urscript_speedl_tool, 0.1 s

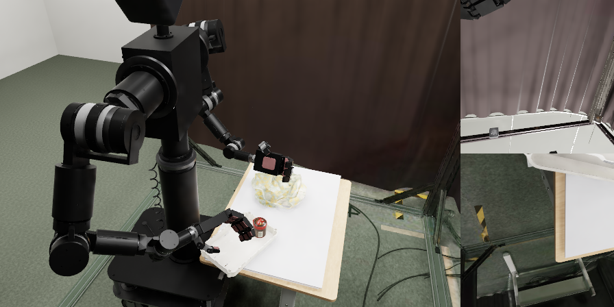R -17 1108 954, 19 87 46, 98 -21 -1, 88, tips -31 89 162, 5 182 204, 0 206 180, 2 226 150. L 192 937 1330, 38 -90 -22, -39 -37 84, 88, tips -28 -96 159, 0 -189 194, -4 -211 167, -4 -230 138. Base. Camera 1244, 0 56 83, 100 0 0

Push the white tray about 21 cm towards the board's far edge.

speedl(in_tool([0.000, 0.000, 0.000, 0.00, 0.00, 0.00]), a=5) # right
rq_move(64) # right
set_thumb([0.000, 0.000, 0.000]) # right
set_index([0.000, 0.000, 0.000]) # right
set_middle([0.000, 0.000, 0.000]) # right
set_ring([0.000, 0.000, 0.000]) # right
speedl(in_tool([0.000, 0.000, 0.000, 0.00, 0.00, 0.00]), a=5) # left
rq_move(71) # left
set_thumb([0.000, 0.000, 0.000]) # left
set_index([0.000, 0.000, 0.000]) # left
set_middle([0.000, 0.000, 0.000]) # left
set_ring([0.000, 0.000, 0.000]) # left
set_base([-0.019, -0.042, -0.05])
